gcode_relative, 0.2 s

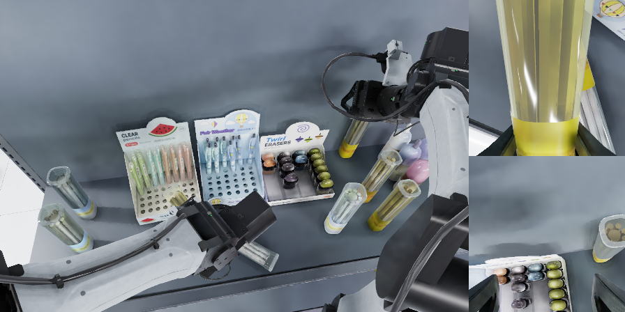R 390 -371 251, 70 11 -71, -11 -96 -26, 67. L 204 -33 85, 36 2 -93, 50 -85 18, 35. Camera -25 -35 708, 58 -10 -81, -17 -99 0

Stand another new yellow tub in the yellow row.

T1 G91 G1 X-22.7 Y39.7 Z18.0 A5.2 B5.0 C-0.9 S66.5
T2 G91 G1 X11.1 Y-23.6 Z9.8 A5.6 B-8.5 C-11.3 S0.0
